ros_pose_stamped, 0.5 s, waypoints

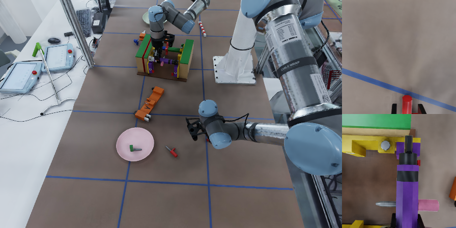R 498 61 134, -3 2 -100, 16 99 1, 31. L 200 557 40, -16 -11 -98, 38 -93 4, 34. Camera 377 1112 1026, 3 -58 -82, -100 -4 0
right_pose: {position: {x: 0.4984, y: 0.0614, z: 0.1344}, orientation: {x: -0.082, y: -0.997, z: -0.009, w: 0.014}}
right_gripper: {position: 0.0311}
left_pose: {position: {x: 0.1999, y: 0.5575, z: 0.0399}, orientation: {x: 0.977, y: 0.190, z: -0.091, w: 0.040}}
left_gripper: {position: 0.0345}

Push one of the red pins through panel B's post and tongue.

right_pose: {position: {x: 0.4983, y: 0.0613, z: 0.1343}, orientation: {x: -0.081, y: -0.997, z: -0.008, w: 0.015}}
right_gripper: {position: 0.0000}
left_pose: {position: {x: 0.1948, y: 0.5542, z: 0.0183}, orientation: {x: 0.979, y: 0.180, z: -0.079, w: 0.051}}
left_gripper: {position: 0.0349}
